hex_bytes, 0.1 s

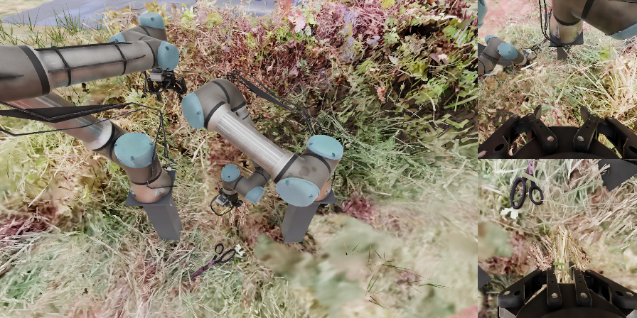R -26 1075 668, -1 99 12, -81 -8 58, 33. L -279 577 858, 0 100 1, -100 0 7, 87. Camera 1437, 1 74 68, 100 -1 0

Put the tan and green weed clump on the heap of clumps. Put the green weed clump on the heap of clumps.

8077F4829800800800FFF80080080080080080002C
